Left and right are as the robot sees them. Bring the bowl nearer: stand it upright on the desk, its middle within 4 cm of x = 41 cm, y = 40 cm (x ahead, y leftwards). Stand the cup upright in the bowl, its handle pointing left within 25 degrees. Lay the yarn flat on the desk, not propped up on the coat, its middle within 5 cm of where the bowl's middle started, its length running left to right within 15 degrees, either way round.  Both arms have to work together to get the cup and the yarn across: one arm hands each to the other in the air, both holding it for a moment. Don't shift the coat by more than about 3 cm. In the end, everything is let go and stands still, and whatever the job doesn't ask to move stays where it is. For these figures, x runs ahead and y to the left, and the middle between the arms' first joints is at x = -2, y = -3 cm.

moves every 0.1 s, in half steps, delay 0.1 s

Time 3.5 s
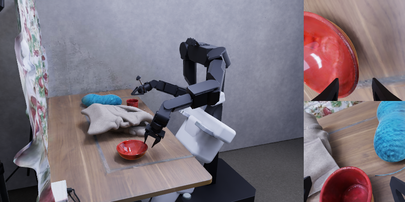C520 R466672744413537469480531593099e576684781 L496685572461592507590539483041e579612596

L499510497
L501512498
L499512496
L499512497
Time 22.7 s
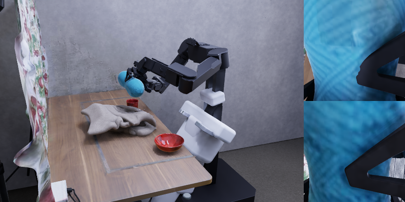C520 R466631681432470433538408502088e515661788 L469631675441578520576545548089e551601609

L499504502
L500504500
L500504500
L500504500
L500504500
L500504500
L500504500
L500504500
L500504500
L500504500
R500500500498500499514 L500504500
R500500500498500499513 L502504501
R501500498500500500512 L500504500
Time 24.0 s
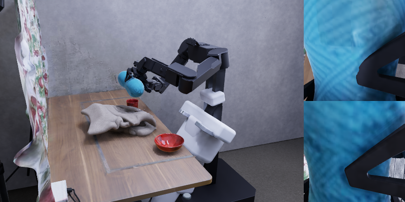C520 R466631681432470433539408503093e515661788 L469631675441578520576545548089e551601609

R498506499
R497504501
R497504501
hold
R512510515
R524514528
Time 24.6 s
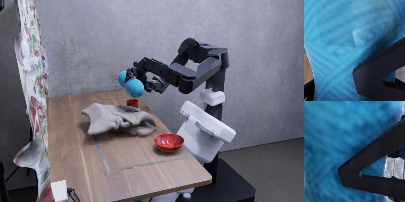C520 R467630681432470433539408503100e515661789 L468632675441578520576544548089e551601609

R547524561
R562530589
R546528622 L505498480504490501490
R519530640 L506492470511484506490
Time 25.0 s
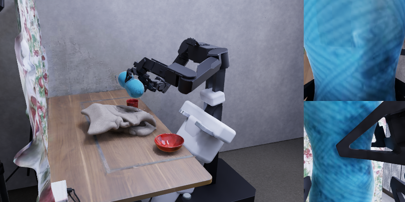C520 R476633692433468433539408505101e521662800 L468632676442579520576544548089e551602609

R497526624505504498500 L514486441523472508490
R493522593505504498500 L521478422530462511490
R497516545 L527476412533456514490
R497516520 L529476417533456514490
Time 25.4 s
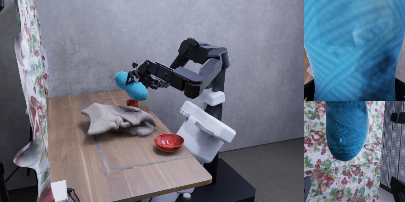C520 R477634712433467433540409505101e527658819 L470632663434573517559537572089e560606604

R494518511506502496500 L530476426534460512490
R494516511506502496500 L526472424533460514490
R496514511 L526470420533458516490e565538483
R494514511 L526472418533458514490e562538488
